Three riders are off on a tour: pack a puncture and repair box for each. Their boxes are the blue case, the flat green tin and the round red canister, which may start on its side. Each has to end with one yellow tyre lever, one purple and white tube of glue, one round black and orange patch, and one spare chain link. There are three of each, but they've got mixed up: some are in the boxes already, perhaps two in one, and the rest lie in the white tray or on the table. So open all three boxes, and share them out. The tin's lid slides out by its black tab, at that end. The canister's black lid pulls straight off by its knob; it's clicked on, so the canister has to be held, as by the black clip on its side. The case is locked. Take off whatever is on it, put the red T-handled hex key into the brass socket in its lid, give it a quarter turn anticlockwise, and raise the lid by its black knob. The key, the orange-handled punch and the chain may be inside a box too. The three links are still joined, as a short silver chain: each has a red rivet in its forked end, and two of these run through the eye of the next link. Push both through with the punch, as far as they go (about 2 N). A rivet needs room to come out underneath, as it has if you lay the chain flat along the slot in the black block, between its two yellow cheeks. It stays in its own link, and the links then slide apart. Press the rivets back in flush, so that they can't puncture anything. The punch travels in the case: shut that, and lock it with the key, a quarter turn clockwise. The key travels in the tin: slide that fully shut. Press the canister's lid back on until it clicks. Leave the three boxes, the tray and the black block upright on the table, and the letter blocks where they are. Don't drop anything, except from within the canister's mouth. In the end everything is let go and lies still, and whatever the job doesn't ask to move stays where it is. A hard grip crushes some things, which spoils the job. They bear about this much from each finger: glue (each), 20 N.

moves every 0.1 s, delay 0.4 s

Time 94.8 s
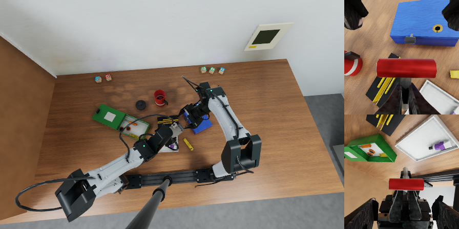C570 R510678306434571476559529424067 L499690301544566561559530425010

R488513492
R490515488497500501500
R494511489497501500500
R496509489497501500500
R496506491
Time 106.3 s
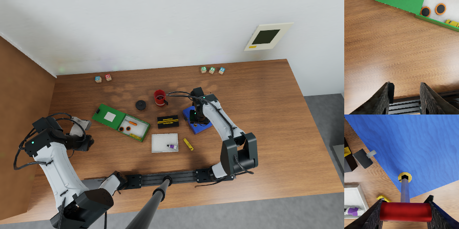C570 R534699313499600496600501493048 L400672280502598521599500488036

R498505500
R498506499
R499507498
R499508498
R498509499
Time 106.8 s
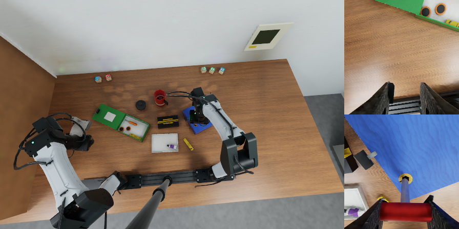C570 R534700313499600496600501493048 L400672280502598521599500488036

R498511499
R498509500
R498504500
R498501501
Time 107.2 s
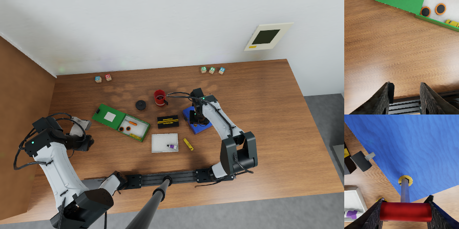C570 R534702312499600496600501493048 L400672280502598521599500488036

hold
hold
R498500501
hold
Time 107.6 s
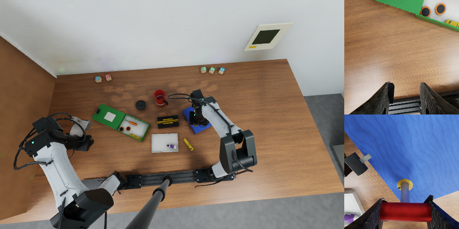C570 R534704312499600496600501493048 L400672280502598521599500488036

R499500501501495500490
R499499501501490500490
R499499500501483500490
R499499500501477500490
R499499500501473499490
R499500500501471499490
R498500500501470499490
R498500500500470499490
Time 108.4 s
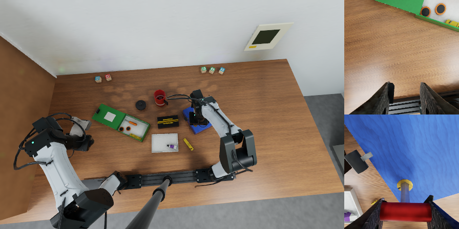C570 R534704312499600495600501504048 L400672280502598521599500488036

R498499499500470499490
R498499499500469499490
R498499499500469499490
R498499499500469499490
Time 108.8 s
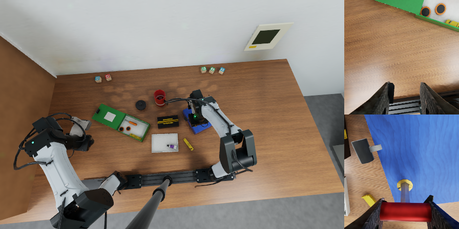C570 R534704312500600496596501530048 L400672280502598521599500488036

R498499499500469499490
R498499499500469499490
R498499499501469499490
R498500499501469499490
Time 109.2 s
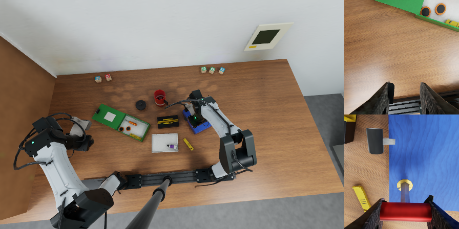C570 R534704312501600496584501554048 L400672280502598521599500488036

R498499499501469499490
R498500499501469499490
R498500498501469499490
R498500498501469499490
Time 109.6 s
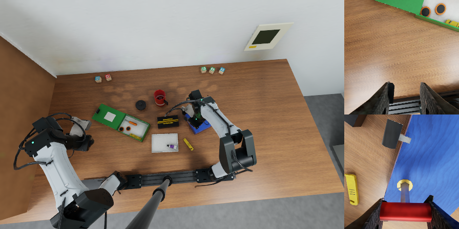C570 R533704312502600497566501575048 L400672280502598521599500488036

R498499498501469499490
R498499498501469499490
R498499497501469499490
R498499497501469499490
